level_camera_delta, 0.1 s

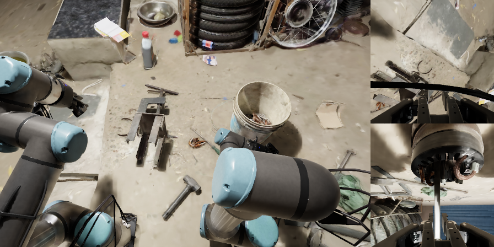R 436 833 358, 92 31 -25, 26 1 97, 19. L -361 553 462, 1 87 49, -61 -39 69, 30. Camera 989, 1 83 56, 100 -1 0

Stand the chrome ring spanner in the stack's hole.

R498512499500500500481 L500500500500500500499
